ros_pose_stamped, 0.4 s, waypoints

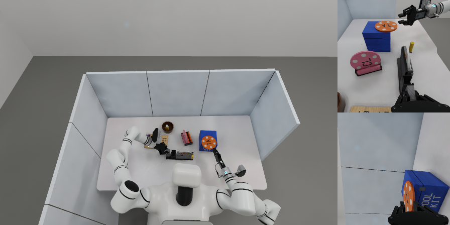R 369 -232 135, 94 32 -10, -6 -13 -99, 25. L 384 86 88, -2 -66 -75, -100 3 0, 16. Camera -181 45 1381, 57 3 -82, 2 -100 -2
right_pose: {position: {x: 0.3694, y: -0.2316, z: 0.1353}, orientation: {x: -0.623, y: 0.400, z: -0.420, w: 0.525}}
right_gripper: {position: 0.0250}
left_pose: {position: {x: 0.3837, y: 0.0861, z: 0.0879}, orientation: {x: 0.651, y: -0.673, z: 0.243, w: 0.252}}
left_gripper: {position: 0.0160}

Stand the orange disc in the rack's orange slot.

right_pose: {position: {x: 0.3713, y: -0.2313, z: 0.1239}, orientation: {x: -0.587, y: 0.413, z: -0.424, w: 0.552}}
right_gripper: {position: 0.0257}
left_pose: {position: {x: 0.3836, y: 0.0861, z: 0.0880}, orientation: {x: 0.651, y: -0.673, z: 0.243, w: 0.252}}
left_gripper: {position: 0.0000}
